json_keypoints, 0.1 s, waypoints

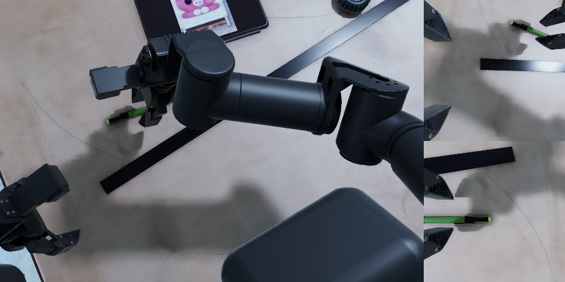R 465 72 44, 3 34 -94, 99 -11 -1, 42. L 321 271 131, 5 -34 -94, -99 -16 0, 89. Camera 139 69 1059, 20 -9 -98, -43 -90 0
{"right": {"points": [461.5, 30.7, 156.8, 433.9, 75.3, 44.4, 495.6, 68.5, 43.7]}, "left": {"points": [314.6, 311.1, 243.7, 266.8, 262.0, 131.0, 374.5, 279.0, 130.7]}}

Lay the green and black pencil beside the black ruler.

{"right": {"points": [460.1, 25.7, 187.8, 428.7, 70.2, 75.2, 498.9, 62.7, 74.8]}, "left": {"points": [313.6, 311.1, 243.4, 266.1, 261.9, 130.5, 374.8, 278.9, 131.0]}}
